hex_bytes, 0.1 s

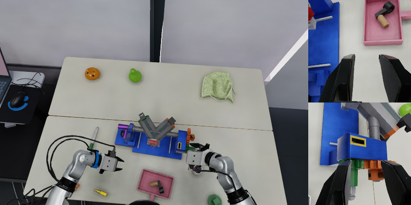R 150 905 263, -54 65 53, 14 -55 82, 34. L -136 952 208, 76 65 -1, -22 24 -94, 27. Camera 1109, 0 88 47, 100 0 0

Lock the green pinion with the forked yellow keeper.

7DC8027D77558248021687198F97DA78577A7DCB07
